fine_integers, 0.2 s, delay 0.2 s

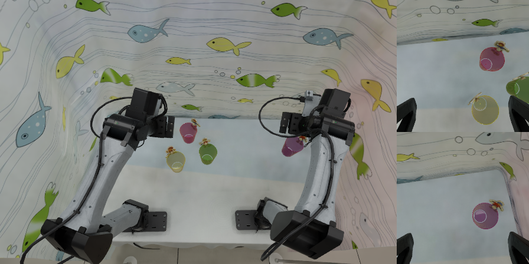R 272 -327 274, 57 -10 -81, -17 -99 0, 97. L 278 155 273, 58 -8 -81, -13 -99 0, 98. Camera -108 27 891, 50 -2 -87, -2 -100 2
27163,-32706,27402,29301,-2491,9405,9701,27800,15484,27295,29459,-1914,9500,9774

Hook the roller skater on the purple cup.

done
